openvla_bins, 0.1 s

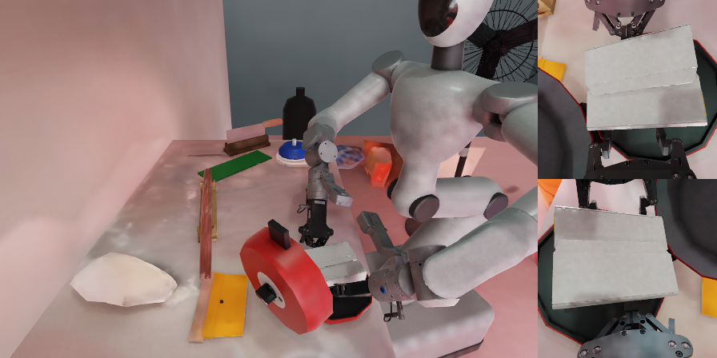R 118 188 811, -8 98 -18, -93 -13 -34, 0. L 155 252 704, -39 39 83, 92 13 37, 57. Camera 646, -1 -86 -51

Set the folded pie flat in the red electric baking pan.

128 128 128 128 128 128 0 128 128 128 128 128 128 204
